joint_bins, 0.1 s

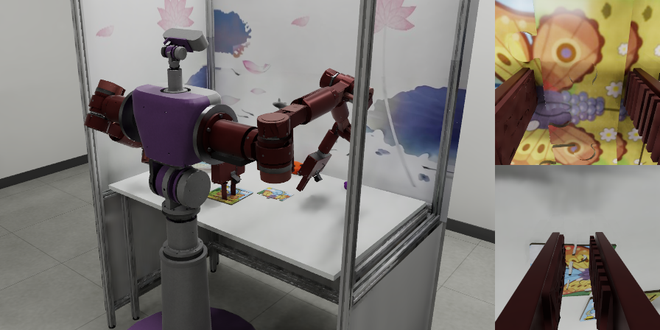R joints 5 90 106 49 9 59 78, 566 -81 56, -21 40 -89, -97 -19 14, 12. L joints 30 74 -15 -103 -62 102 6, 396 152 15, 1 1 -100, -100 -6 -1, 47. Camera -1027 -1152 845, 72 61 -34, 65 -76 0

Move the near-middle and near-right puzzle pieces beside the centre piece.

128 128 128 128 128 128 128 31 128 128 128 128 128 128 128 93
